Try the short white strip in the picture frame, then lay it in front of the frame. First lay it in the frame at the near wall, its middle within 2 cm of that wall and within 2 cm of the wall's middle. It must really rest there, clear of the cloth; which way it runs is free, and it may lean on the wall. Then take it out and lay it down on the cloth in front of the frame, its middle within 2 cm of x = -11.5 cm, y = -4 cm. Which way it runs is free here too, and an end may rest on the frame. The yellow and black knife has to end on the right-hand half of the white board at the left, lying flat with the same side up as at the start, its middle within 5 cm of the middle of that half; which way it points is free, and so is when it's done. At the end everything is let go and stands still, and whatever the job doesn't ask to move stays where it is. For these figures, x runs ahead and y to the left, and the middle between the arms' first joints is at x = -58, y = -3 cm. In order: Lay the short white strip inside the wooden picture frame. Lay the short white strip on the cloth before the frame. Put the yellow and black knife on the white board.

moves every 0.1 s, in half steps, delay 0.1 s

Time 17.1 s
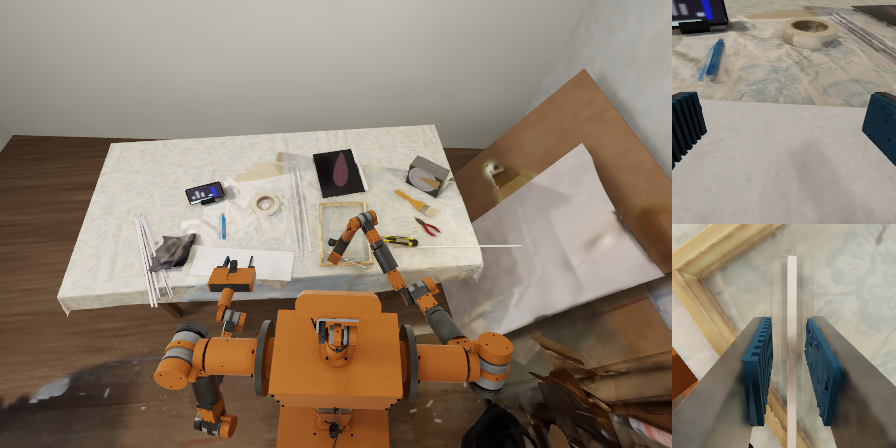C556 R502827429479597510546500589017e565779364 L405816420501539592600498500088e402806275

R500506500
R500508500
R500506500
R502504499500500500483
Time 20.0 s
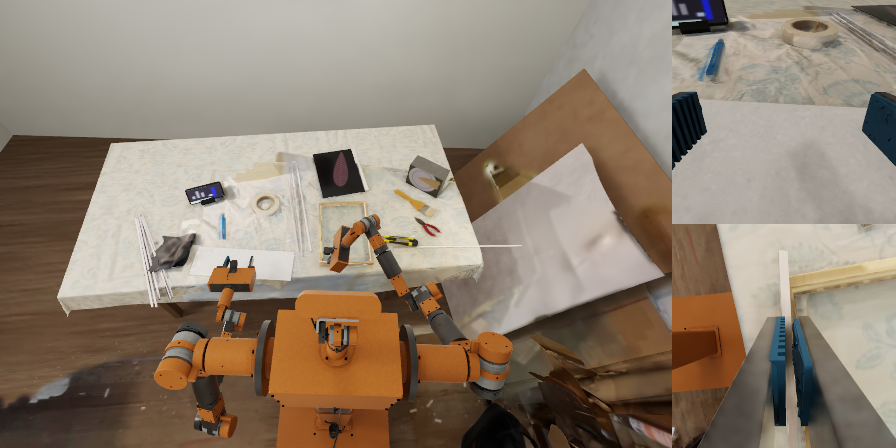C556 R496822418466594504510499600004e569783362 L405816420501539592600498500088e402806275

R488502481500482500498
R489506483500482500498
R491510485500484500498
R495518491500492500497
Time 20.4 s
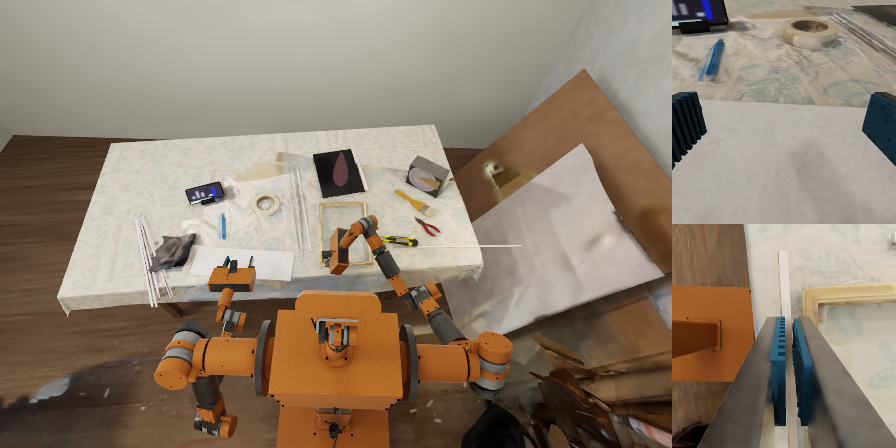C556 R494823414466594500497499600004e568783361 L405816420501539592600498500088e402806275

R497526495
R500526496
R501526497
R500526500
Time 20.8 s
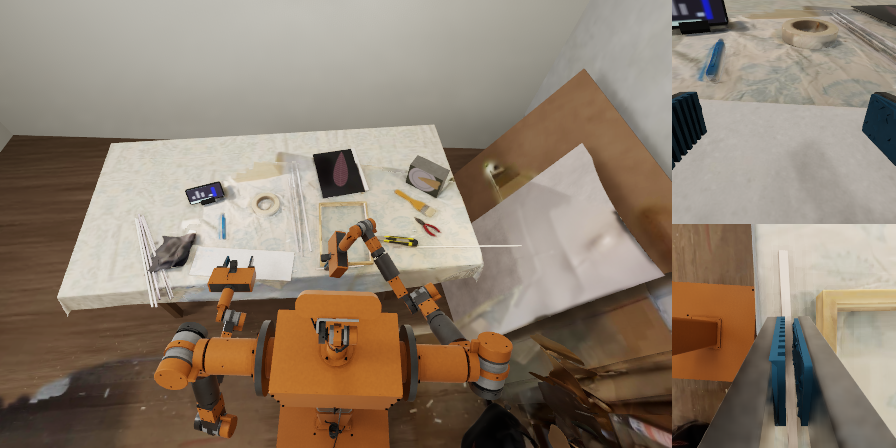C556 R493828414465594499496499600004e568784360 L405816420501539592600498500088e402806275

R500522500
R502518499
R502508499500500500514
R500502500500500500511
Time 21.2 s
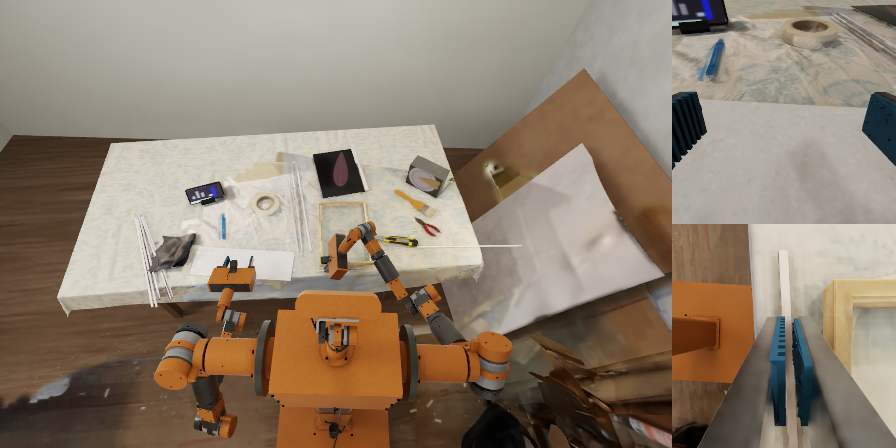C556 R493831413465594499496500600007e568785359 L405816420501539592600498500088e402806275

R500500500500500500506
hold
hold
hold
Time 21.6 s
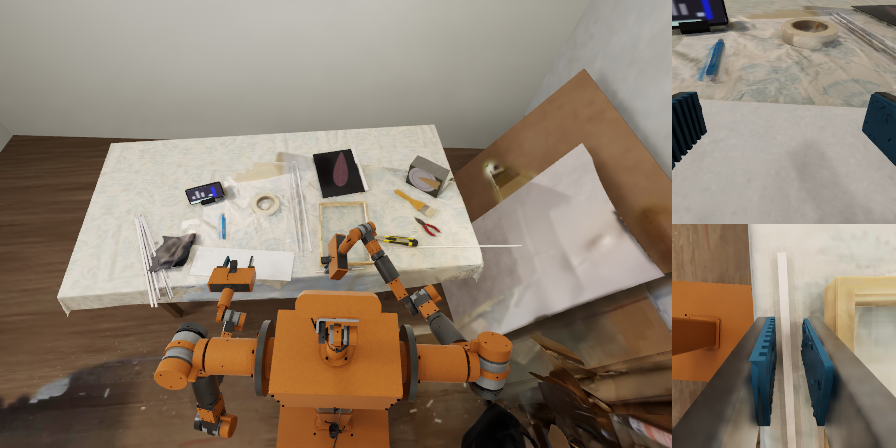C556 R493831413465594499496500600013e568785359 L405816420501539592600498500088e402806275

hold
R500488500
R500476500
R498466501
R499458503
R508442502500500500540
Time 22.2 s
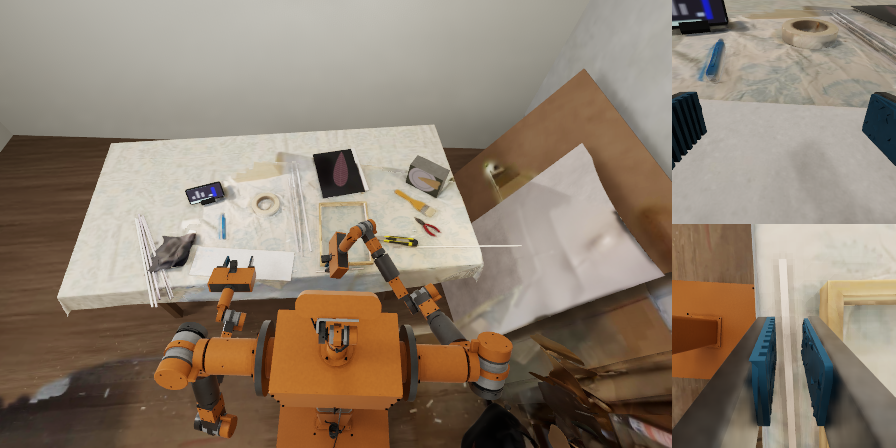C556 R494826414466594499496500600013e569783361 L405816420501539592600498500088e402806275

R515430502500500500540
R515434505501500502540
R514442503503500501540
R508468502502502499540
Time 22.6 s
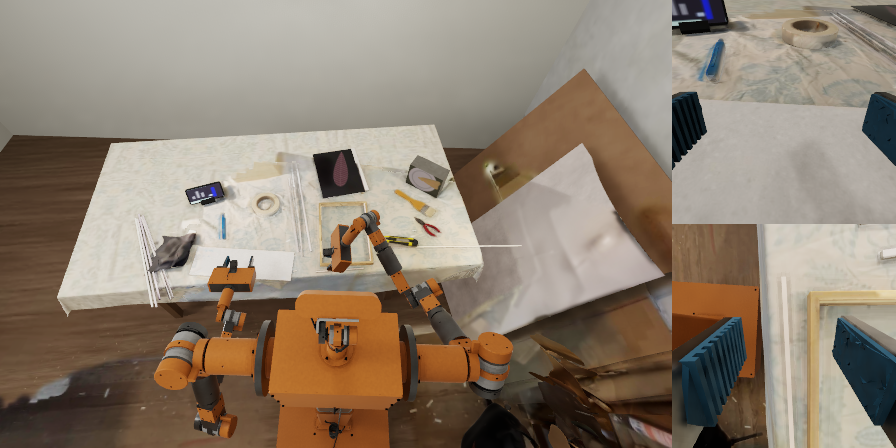C556 R496812413466594499495500600060e569780364 L405816420501539592600498500088e402806275

R501490502500500500528
R500500500498500501516
hold
hold
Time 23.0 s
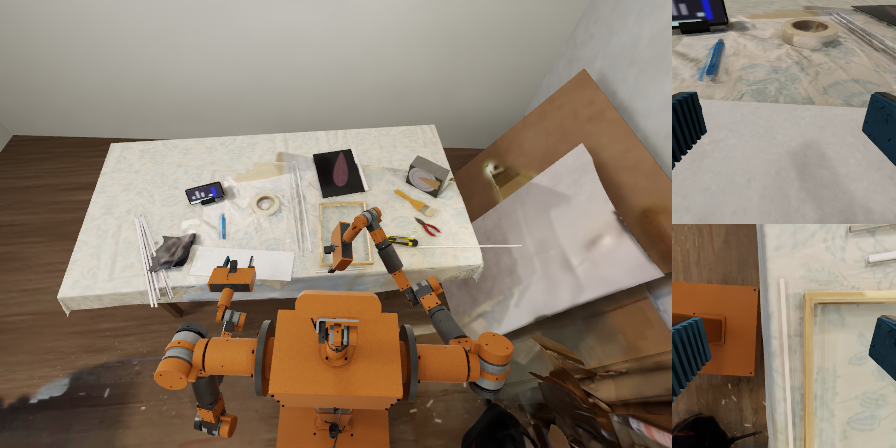C556 R497810414466594499496499600088e569779365 L405816420501539592600498500088e402806275

hold
L477476498
L456450497
L438430498
L432424497
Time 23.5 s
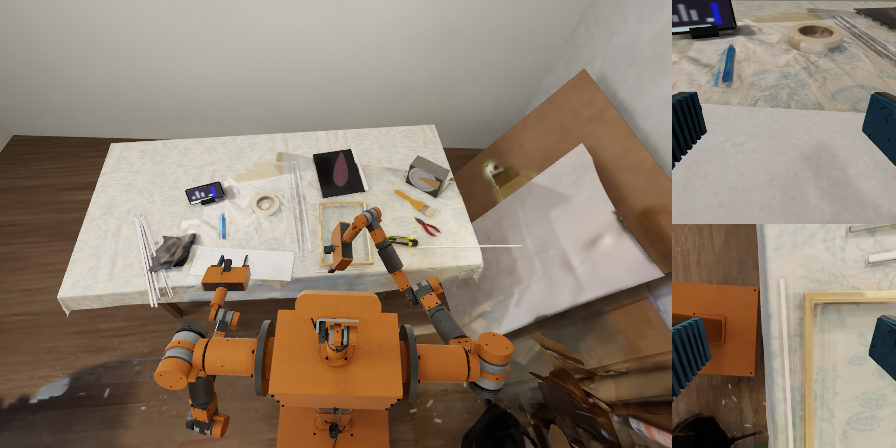C556 R497810414466594499496499600088e569779365 L398808418501540592600498500088e391804277

L431422498
L432424497
L441434496
L451444497
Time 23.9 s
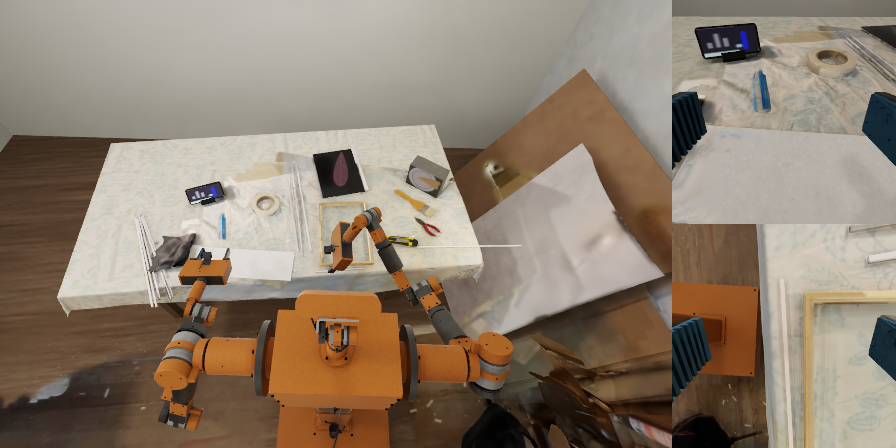C556 R497810414466594499496499600088e569779365 L384793418501540592600498500088e373800280

L474468500
L491490501e479490501
Le490494499
hold
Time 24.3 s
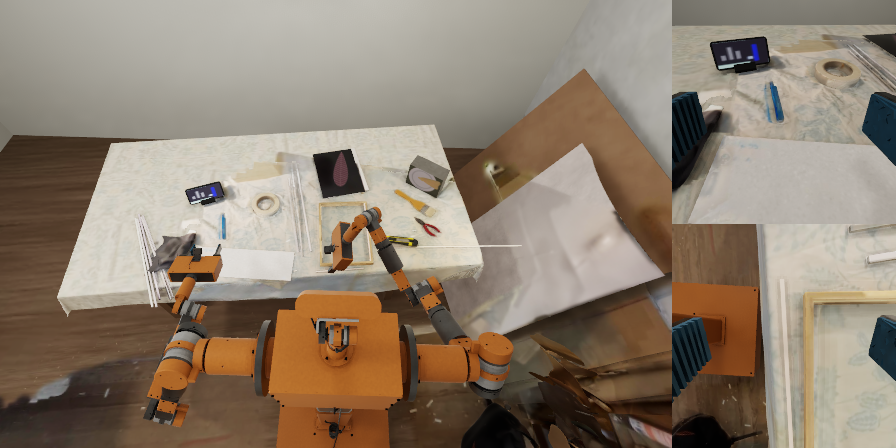C556 R497810414466594499496499600088e569779365 L380788418501539592600498500088e366797282

hold
hold
R514506508e514502503
R557526531494498506500e548502510
R613544557487498513500e593502518
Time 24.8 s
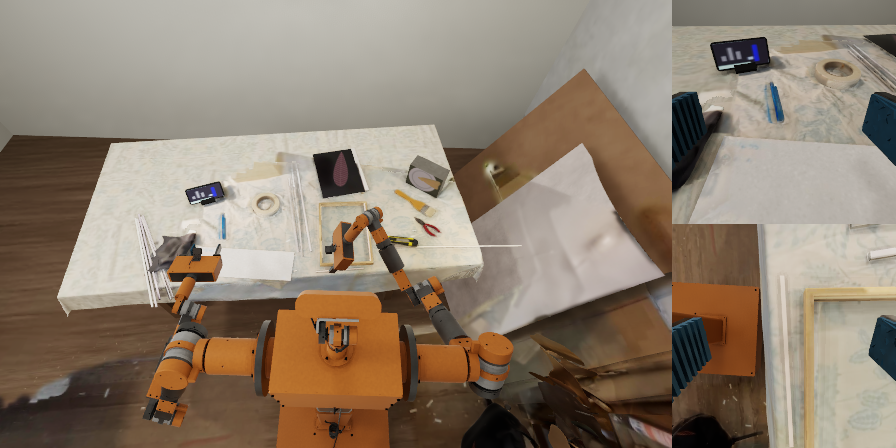C556 R501813416463593496494502600088e576779366 L380788418501539592600498500088e365796282

R664550579485502518500e631498518
R702540594491508527500e653492511
R728522599497516533500e664484500
R737502594505522535500e660478488
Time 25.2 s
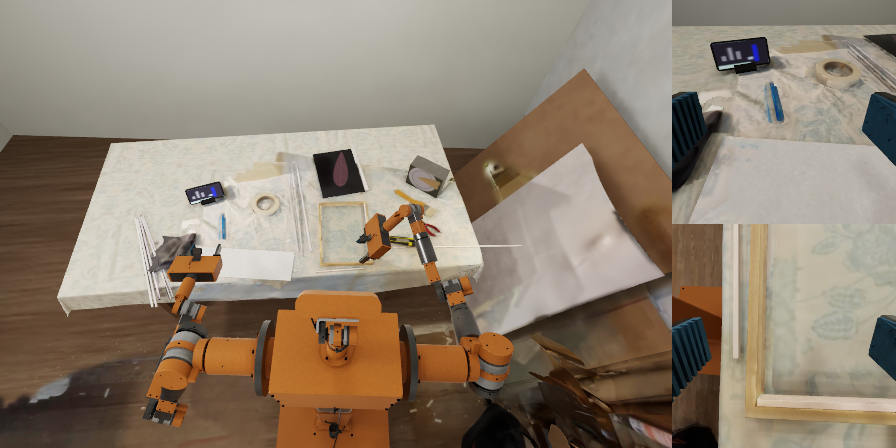C556 R540821434445583492497508600088e602778368 L380788418501539592600498500088e365796282

R725486582512526530500e640474479
R687480563514524522500e608476478
R618484535510516513500e566482485
R548494513503506505500e525492494
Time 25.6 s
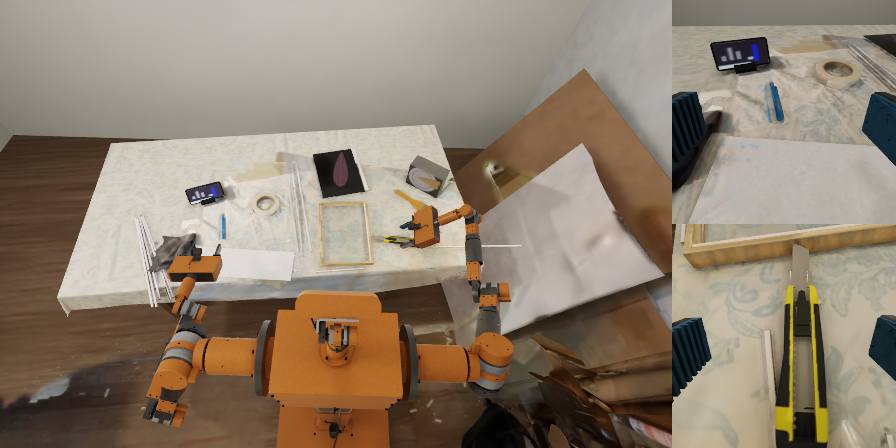C556 R577818448431572508512500599088e625774365 L380788418501539592600498500088e365796282

R508500502
hold
hold
hold
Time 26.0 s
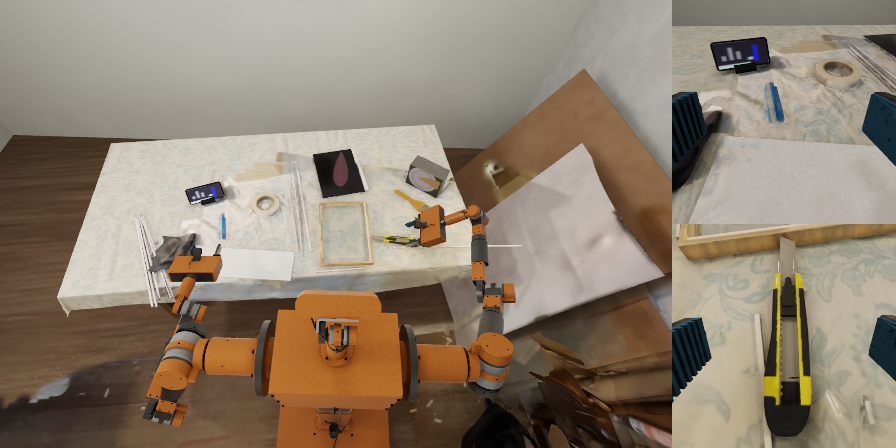C556 R578818448431572508512500599088e627773365 L380788418501539592600498500088e365796282

R494508501500500500464
R487516501500502500464
R485516502500502500474
R487516501500500500486
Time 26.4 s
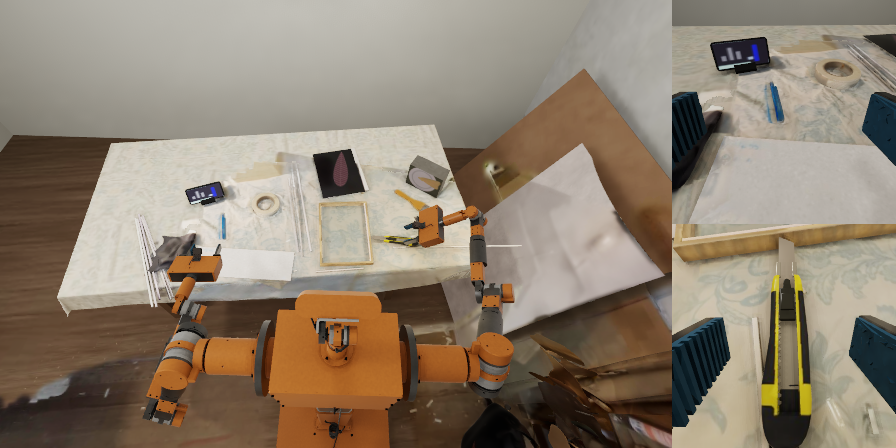C556 R576820448431572509513500599054e626774365 L380788418501539592600498500088e365796282

R489516502
R493514500
R494514499
R494512501
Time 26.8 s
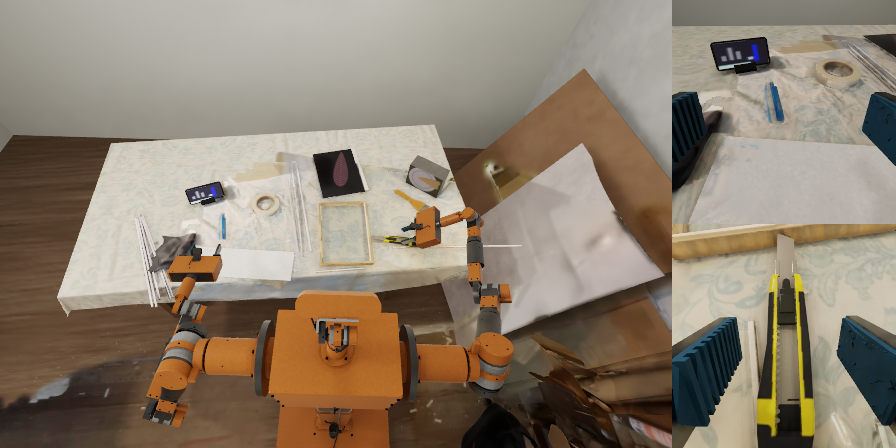C556 R574822449431571509513499599053e624775364 L380788418501539592600498500088e365796282

R494512501500502500500
R496510500
R497508499
R499506498
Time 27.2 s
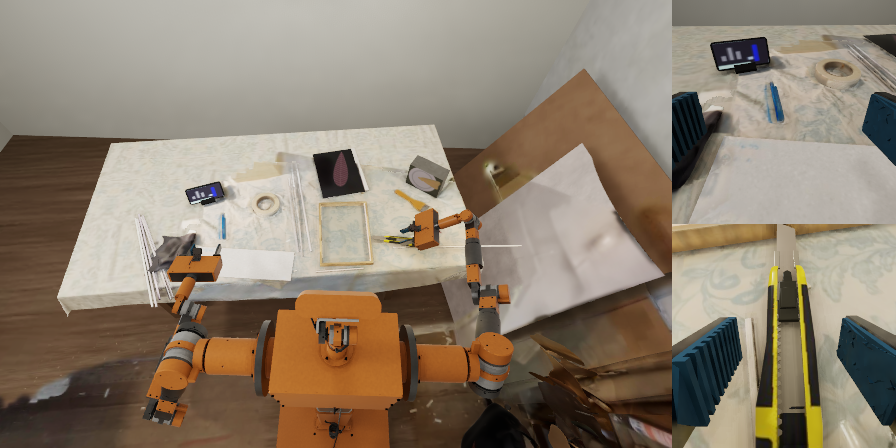C556 R573824449431571510513500599053e624776364 L380788418501539592600498500088e365796282

R500508500
R500508500
R500508500
R500510500
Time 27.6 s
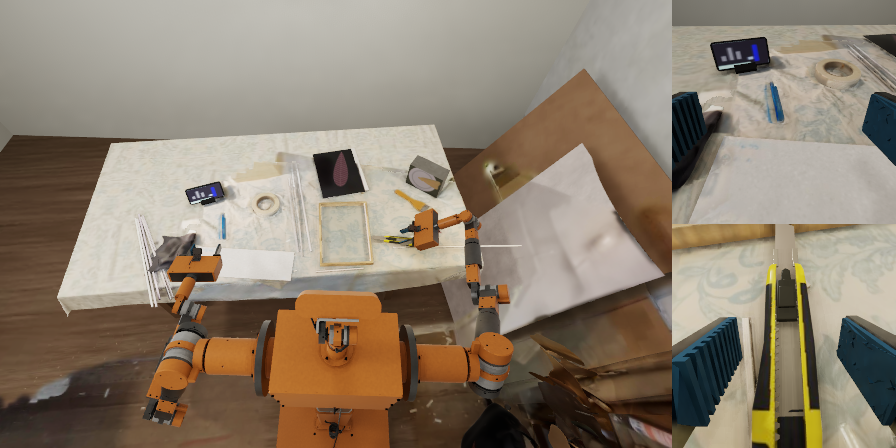C556 R574825449431571510513499599053e623776364 L380788418501539592600498500088e365796282

R498508501
R498508501
R500508500
R499508498
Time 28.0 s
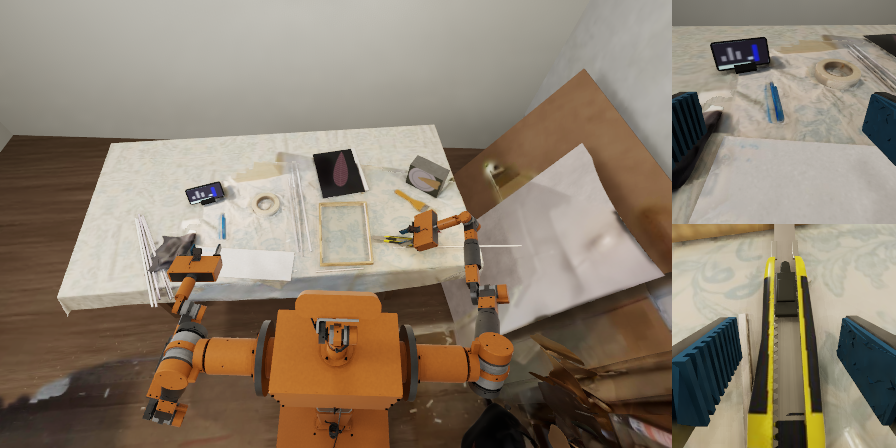C556 R573827449431571510513499599053e622776364 L380788418501539592600498500088e365796282

R499510498e488506500
R500508500
R498502501500500500460
R500500500500500500460
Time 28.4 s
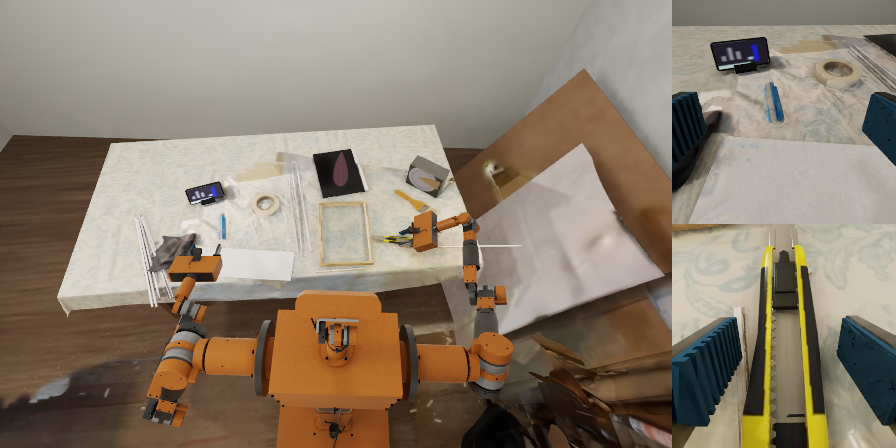C556 R573829449431572510514499599043e621777364 L380788418501539592600498500088e365796282

R500500500500500500460
R500500500500500500467
R500500500500500500467
R500500500500500500467
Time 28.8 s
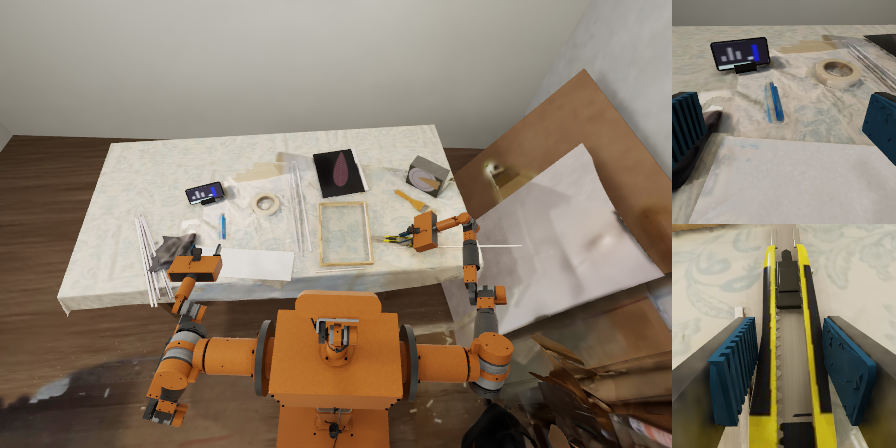C556 R573829449431572510514499599034e621777364 L380788418501539592600498500088e365796282

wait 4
R500482500
R499462498
R481448495
R465440493500502500490
R446440489500504500490
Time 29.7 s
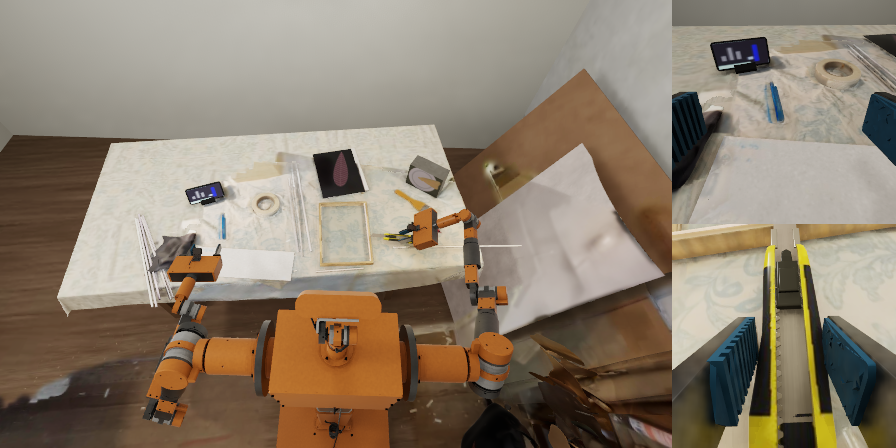C556 R570820448432572510515500599034e621777363 L380788418501539592600498500088e365796282

R432442485502506499490
R429444485
R429444485500504500490
R438452487
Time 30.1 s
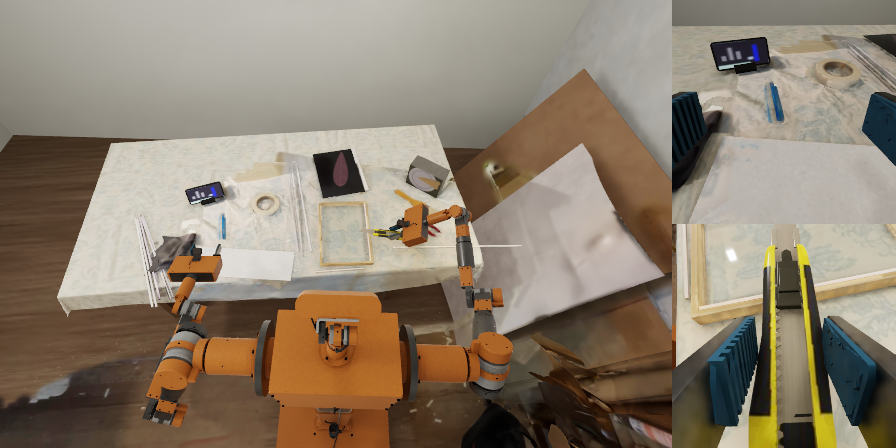C556 R556808445432573513519500598034e618779363 L380788418501539592600498500088e365796282

R449460489501502502490
R474478495
R492492498
hold
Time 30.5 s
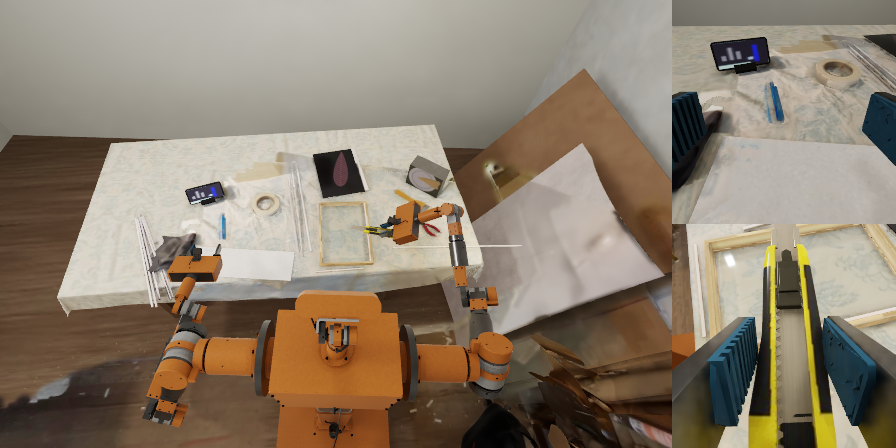C556 R549802443432572514519500598034e614780364 L380788418501539592600498500088e365796282

hold
R480506503e490500504
R428522505496502500490e461502510
R356540502490504499490e424504518
R293550492490504499490e392502522
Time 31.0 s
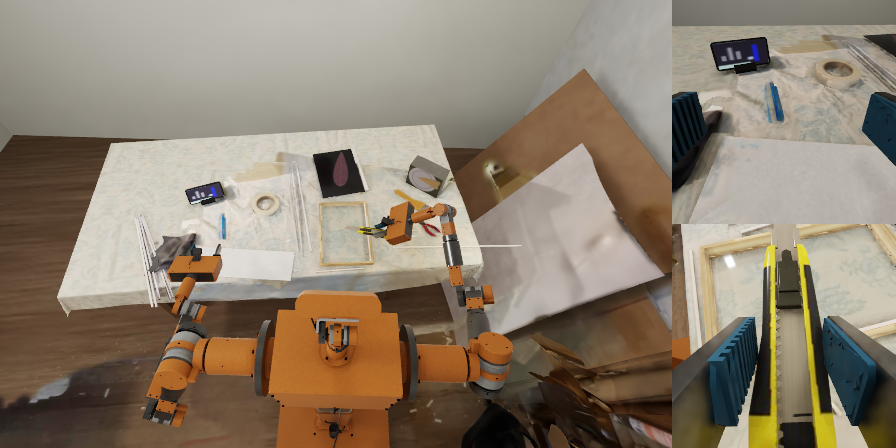C556 R534807444433573513522504597034e605780365 L380788418501539592600498500088e365796282

R252552475492504498490e366498519
R229550454494504499490e352492512
R224540433499502498490e347484503
R239526417503500498490e350476494
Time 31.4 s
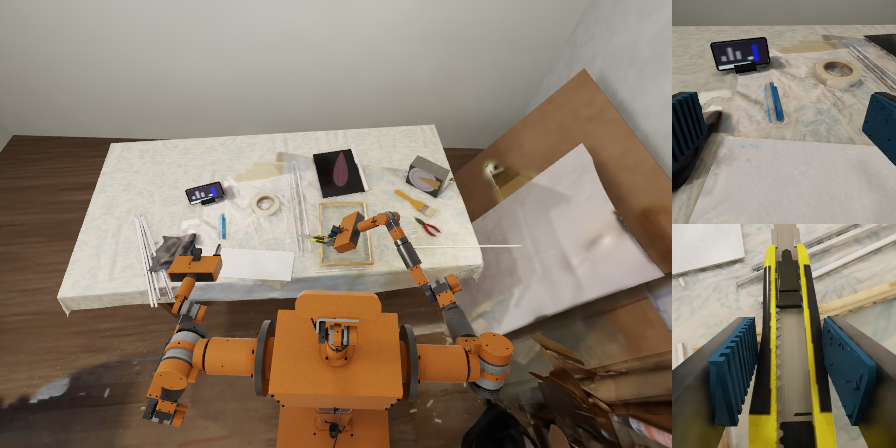C556 R480818437434574513527507596034e579778367 L380788418501539592600498500088e365796282

R268512410507500500490e364472485
R305502413510498501490e386474479
R355496430511498503490e412478479
R416494455507498503490e449486487
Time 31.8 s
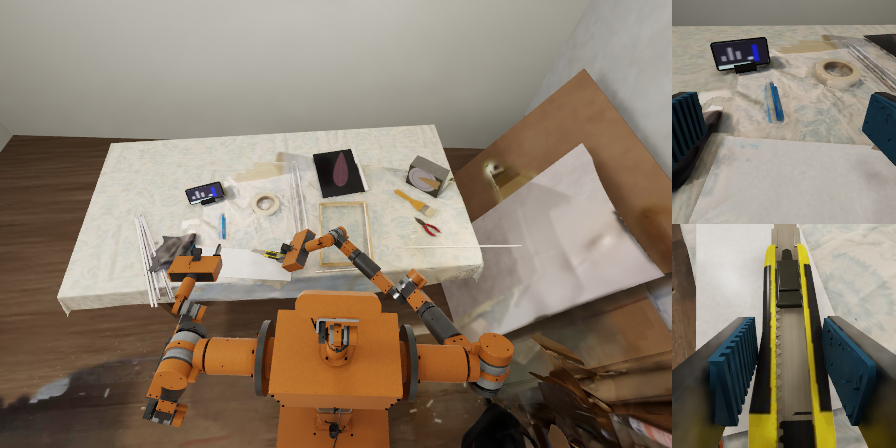C556 R438819420433572518527501596034e556774365 L380788418501539592600498500088e365796282

R470496481e481494495
R493500497
hold
hold
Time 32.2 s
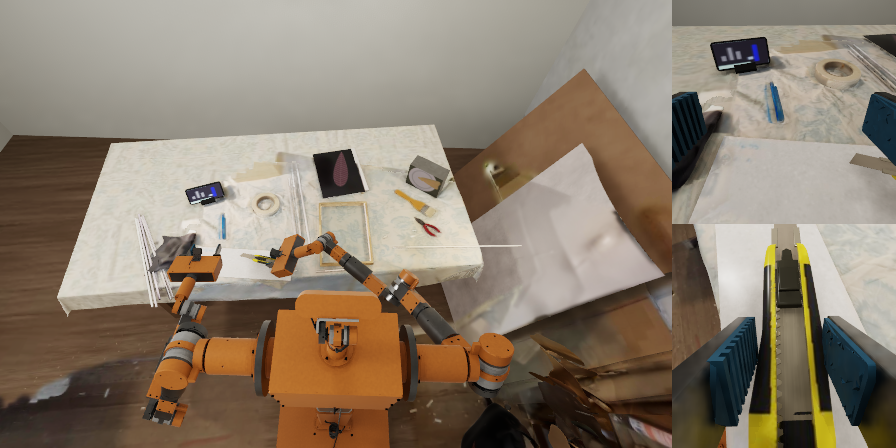C556 R435819418433572518527500596034e551773364 L380788418501539592600498500088e365796282

hold
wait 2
R500510500
R500522500
R501520502
